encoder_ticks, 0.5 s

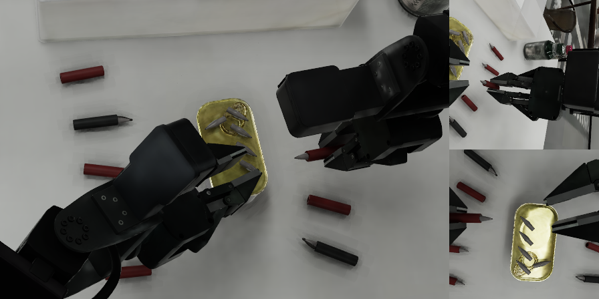R joints -59 -26 87 -72 1 29 53, 456 -101 69, -1 18 -98, 98 20 3, 11. L joints -13 27 -40 -82 14 3 -26, 423 13 103, 44 -79 -43, -87 -49 0, 17. Camera 179 175 856, 33 -19 -93, -8 -98 17
1381,1753,3040,1234,2060,2378,2646,11,1898,2356,1597,1116,2206,2083,1756,17

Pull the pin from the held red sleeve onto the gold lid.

1369,1730,3035,1297,2063,2079,2642,0,1875,2316,1577,1113,2191,2119,1773,18
